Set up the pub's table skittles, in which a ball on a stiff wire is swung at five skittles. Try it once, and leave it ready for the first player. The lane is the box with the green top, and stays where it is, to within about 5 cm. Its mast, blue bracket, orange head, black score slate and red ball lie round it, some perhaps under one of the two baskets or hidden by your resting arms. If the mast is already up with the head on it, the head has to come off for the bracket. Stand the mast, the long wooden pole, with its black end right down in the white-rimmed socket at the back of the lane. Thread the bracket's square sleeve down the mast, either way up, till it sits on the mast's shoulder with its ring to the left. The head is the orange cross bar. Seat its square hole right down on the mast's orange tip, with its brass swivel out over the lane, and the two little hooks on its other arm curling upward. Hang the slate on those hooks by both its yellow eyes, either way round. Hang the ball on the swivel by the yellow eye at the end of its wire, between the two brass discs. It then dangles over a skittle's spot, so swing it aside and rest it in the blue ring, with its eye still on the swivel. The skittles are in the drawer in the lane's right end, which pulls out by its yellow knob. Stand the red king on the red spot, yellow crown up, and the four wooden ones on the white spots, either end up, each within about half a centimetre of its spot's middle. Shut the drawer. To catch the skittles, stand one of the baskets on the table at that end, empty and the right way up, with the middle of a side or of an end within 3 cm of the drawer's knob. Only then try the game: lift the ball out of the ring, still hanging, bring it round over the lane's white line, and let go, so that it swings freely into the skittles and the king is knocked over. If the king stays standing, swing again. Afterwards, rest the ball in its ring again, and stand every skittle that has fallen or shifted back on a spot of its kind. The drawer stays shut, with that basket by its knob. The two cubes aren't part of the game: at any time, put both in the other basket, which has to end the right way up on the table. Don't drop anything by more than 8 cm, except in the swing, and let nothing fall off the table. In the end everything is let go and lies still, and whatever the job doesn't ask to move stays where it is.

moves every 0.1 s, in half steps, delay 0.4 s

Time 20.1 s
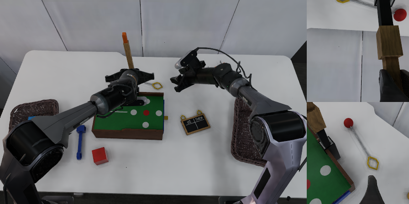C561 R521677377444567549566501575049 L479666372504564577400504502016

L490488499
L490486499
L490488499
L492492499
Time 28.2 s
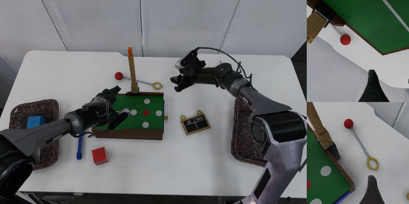C561 R521676376444567549566501575049 L447683351486578562432538437044

L453526446495434458500
L457528445495434460500
L465528452495434460500
L472528457495434458500
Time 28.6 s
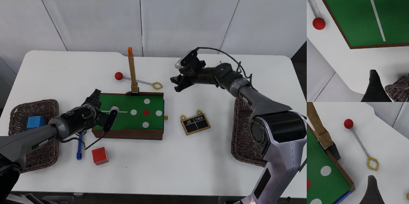C561 R521676376444567549566501575049 L436687342482584552468545417040

L480530466497434459500
L486532472497434459500
L491530478496432461500
L493530483498432461500
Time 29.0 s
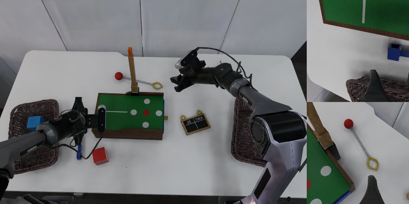C561 R521676376444567549566501575049 L428691333481589542510545411040

L495530484498432463500
L494532485498432463500
L494532485497430465500
L494530487497430465500
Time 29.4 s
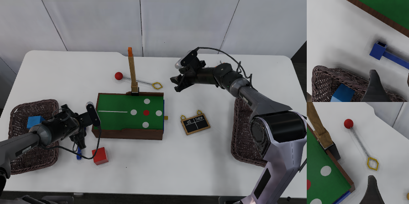C561 R521676376444567549566501575049 L426695329484592535546538420040

L493528489498430468500
L493526489498430468500
L492524491499434472500
L494522494500440475500
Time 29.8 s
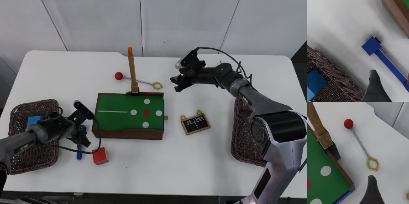C561 R521676376444567549566501575049 L424699326490595528582524448040

L495520496501448479500
L494518498500454481500
L496514499501464485500
L496512499500470487500
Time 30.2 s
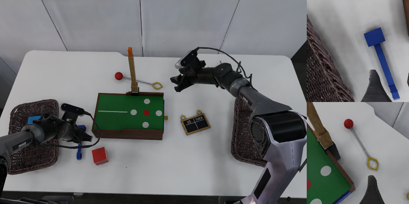C561 R521676376444567549566501575049 L422702324494597525597512478040

L498510499501482492500
L499508502501490496500
L501508503
L502508501
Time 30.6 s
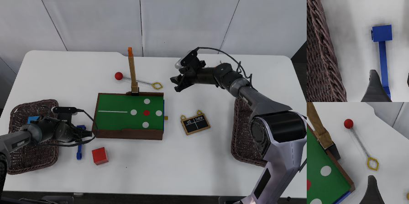C561 R521676376444567549566501575049 L421704323497597523600503503040

L502508501
L502508501
L501504503
hold
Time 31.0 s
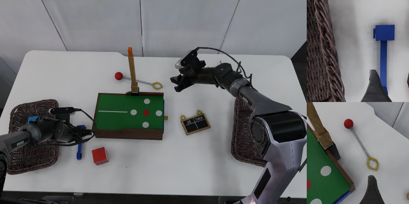C561 R521676376444567549566501575049 L421704323497597523600501509040

hold
hold
L500518506
L501534511
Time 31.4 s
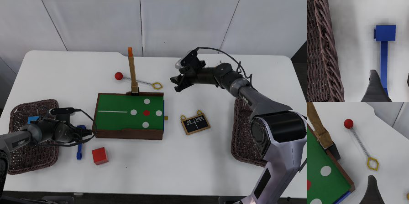C561 R521676376444567549566501575049 L421705323497597523600501509040

L501546515
L501546517503502499500
L501540517
L501524511
L499518510
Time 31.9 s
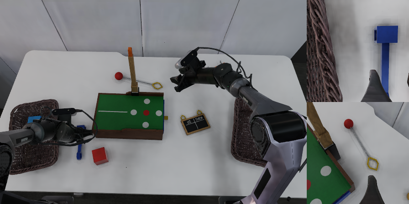C561 R521676376444567549566501575049 L421709324497597523600501509040

L497516509
L497518508
L499514510
L498512512
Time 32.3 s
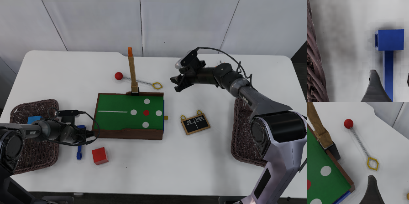C561 R521676376444567549566501575049 L422715326498597524600500507040

L498512512
L499512515
L499508515
L500502513
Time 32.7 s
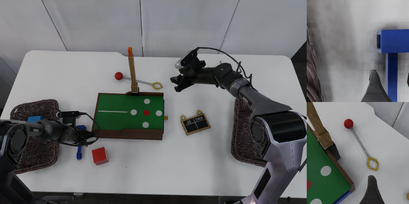C561 R521676376444567549566501575049 L421718326498597523600500507040

L499498510
L499498510
L499498510
L499496508502500501460
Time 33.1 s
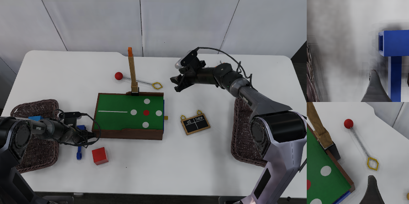C561 R521676376444567549566501575049 L421720327498597523600500507040

L499496508502500501460
L498498506502500501475
L499498502500500500489
L498498499500500500489
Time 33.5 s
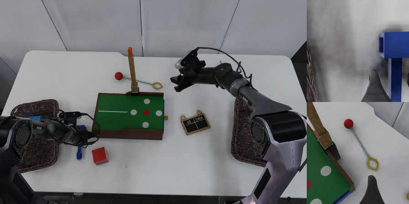C561 R521676376444567549566501575049 L421720327498597523600500507025

L500500500500500500489
hold
hold
hold
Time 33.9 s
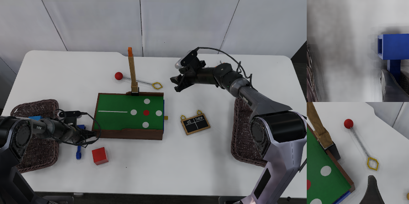C561 R521676376444567549566501575049 L421720328498597524600500507012

hold
R494480498503498503500 L497474501
R489460494504496508500 L497450501
R485432489508492513500 L509422516508512501490
R478414484511490517500 L519406530516522501490
R475394481514488520500 L534404556528540505490
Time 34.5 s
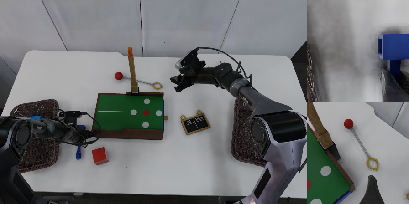C561 R521676376444567549566501575049 L421720328498597524600500507012

R472384476516486522500 L545408572537552508490
R474382472518486523500 L552410577544558513490
R476384471518486523500 L554406577548558514490
R480394472516486520500 L556396576552556515490
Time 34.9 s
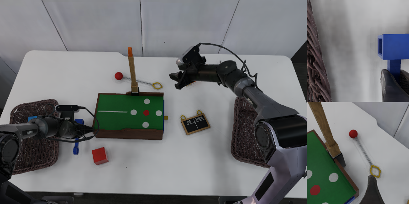C561 R518664374437560550563502577049 L423706333500595532600501498012

R484406473515488518500 L555388574552558520490
R486420474514490515500 L557380568554554521490
R487428477513490513500 L557374562556552523490
R489442482511492510500 L556368553559548524490
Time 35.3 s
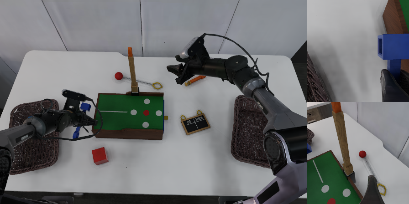C561 R514648370428548550558502581049 L429695343506587549596510472012

R492452485509492510500 L553362548561546527490
R497468490506496506500 L552356539562542529490
R499480496505496504500 L552352533563540532490
R498488499 L551350524564534535490
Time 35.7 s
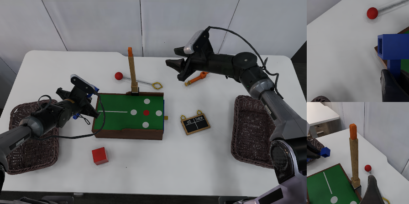C561 R512635366422538549553501585049 L438675355515569570579534450012

R498492499 L550350519564530535490
R498492499 L554360522563526538490
R497492501 L561372527561524538490
R499492502 L569390534560520541490
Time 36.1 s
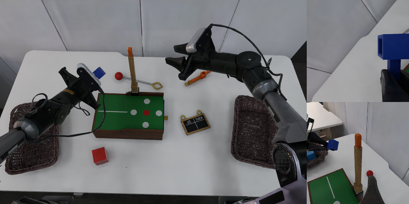C561 R511632365420535549552500585049 L446654362524548585558563448012

R499494502 L574408538559516543490
L570430536552510545490
L562444534547504541490
L552458528538500536490
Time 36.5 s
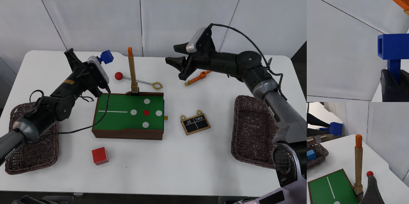C561 R511631365420534548551499586049 L456634367531524592533588466012

L543470523534496531490
L528494512521496520490
L515514505514498509490
L508514501506500502490
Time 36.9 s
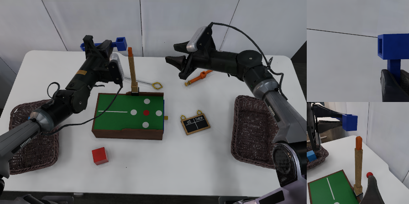C561 R511630365419534548551499586049 L466626373532507594508599490012

L505508497
L508502496
L506498496
L506498496
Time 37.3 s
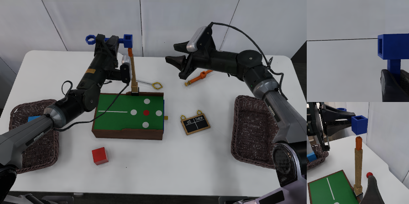C561 R511630365419534549551499586049 L469627375530502595499600498012

L506498496
L505500497
L505500497
hold
hold
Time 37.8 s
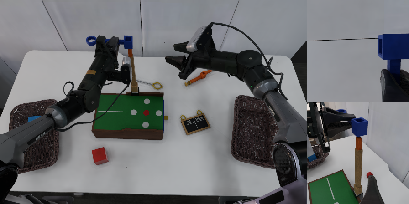C561 R511631365419534548551499586049 L469627375531502595499600498012

hold
hold
L497508501
L493514502
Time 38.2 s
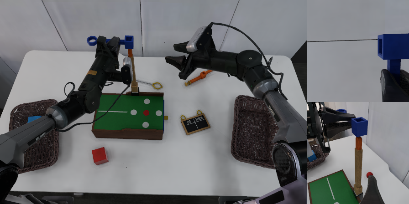C561 R511631365419534548551499586049 L470627375531501595500600499012

L493518502
L492520504
L494516504
L494514504
L492514504
L493514502
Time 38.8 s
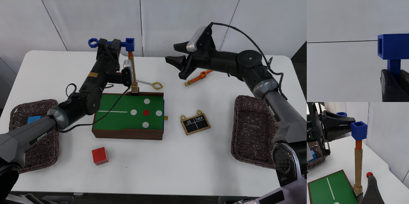C561 R511631365419534548551499586049 L470630374532502595500600498012

L493510502
L492504504
L492500504
L494498504
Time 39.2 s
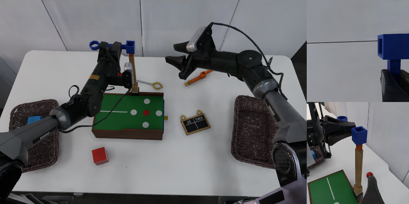C561 R511631365419534548551499586049 L470632374532502595500600498012

L492498504
L492498504
L495498503
L495498503
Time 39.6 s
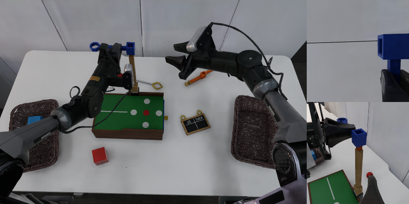C561 R511631365419534548551499586049 L470633374532502595500600498012

hold
hold
hold
hold
hold
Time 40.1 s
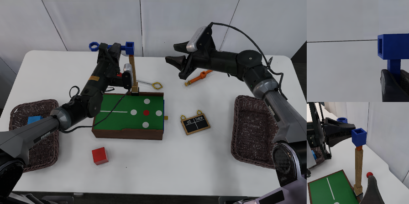C561 R511631365419534548551499586049 L470633375532502595500600498012

L504506499
L507514498501500504490
L507522498
L504530499
L505534497
L505534497
L506532496
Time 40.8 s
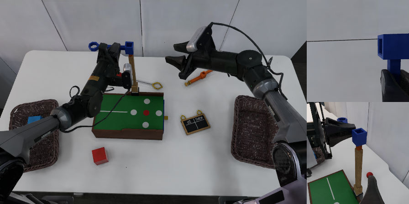C561 R511631365419534548551499586049 L469634375531501595499600499012

L506532496
L505540497
L505548497
L507554498493502502490
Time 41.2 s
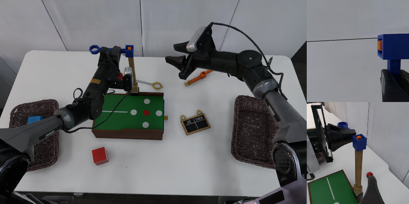C561 R511631365419534548551499586049 L469637375530500595499600500012

L507560498490502503490
L507562498487502500490
L507566498486502497490
L507568498484502497490
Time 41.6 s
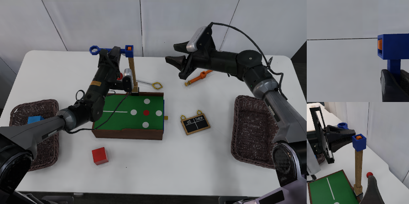C561 R511631365419534548551499586049 L469638375530495595501600504012

L507570498482502496490
L507570498483502501490
L507568498482502504490
L507566498480502508490
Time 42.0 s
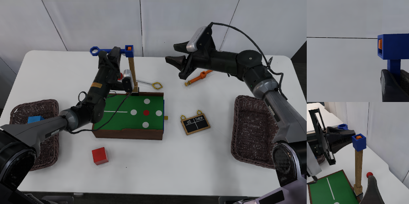C561 R511631365419534548551499586049 L469638375530491595507600507012

L507566498480502508490
L507568498480502508523
L507568498480502508523
L505558497484502509517
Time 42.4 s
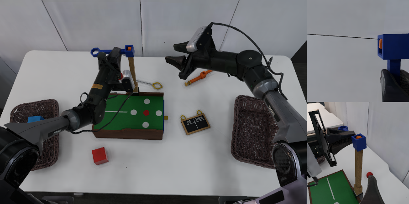C561 R511631365419534548551499586049 L469638375530489595511599508012

L503542497487502506500
L503538497487502506500
L503534497490502505500
L503532497490502505500
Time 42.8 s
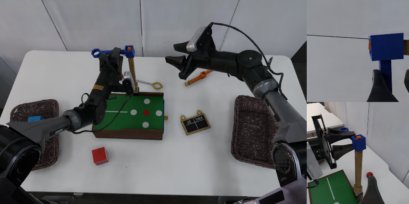C561 R511631365419534548551499586049 L469641375530493595510599505034

L503530497490502505500
L503532497490502505500
L503530497490502505500
L503530497490502505500
L503532497490502505500
L503532497490502505500
L503530497490502505500
L503530497490502505500
L503530497490502505500
L503530497490502505500
L503532497490502505500
L503532497490502505500
L503530497490502505500
R501522503490508492500 L496526480492502506500
R503544505482514485500 L492520461492500506500
R512568515475530475496 L485512440492502504500
R518584521473542468500 L481504426491502501500
R523570533485554470493 L473498423483504488500
R526552543496562473495 L468488428473504474500
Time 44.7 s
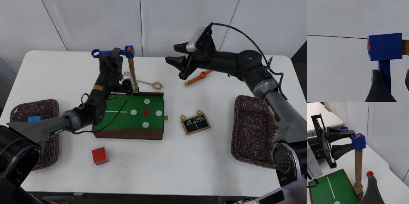C561 R511633365421538548553502585049 L469642373531493595509599504035

R504502546518554489494 L465482442465504459500
R481458542535546503495 L465474452462504449500
R440422522544522519500 L467426461476498441500
R409400501549506531500 L465406465483496439500
